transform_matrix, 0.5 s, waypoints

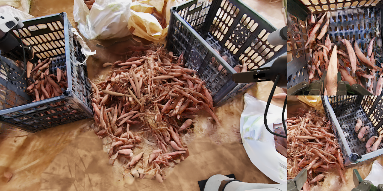R 349 -360 390, 48 2 -87, 0 -100 -2, 88. L 715 461 204, 1 -4 -100, -4 -100 4, 21. Camera 153 -17 801, 42 -5 -91, -18 -98 -3
right matrix: 0.875 0.001 0.485 0.349 -0.011 -1.000 0.022 -0.360 0.485 -0.025 -0.874 0.390; gripper: 0.088
left matrix: 0.999 -0.045 0.011 0.715 -0.044 -0.998 -0.045 0.461 0.013 0.044 -0.999 0.204; gripper: 0.021

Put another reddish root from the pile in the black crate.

left matrix: 0.999 -0.053 -0.004 0.726 -0.053 -0.999 0.002 0.465 -0.004 -0.002 -1.000 0.123; gripper: 0.000
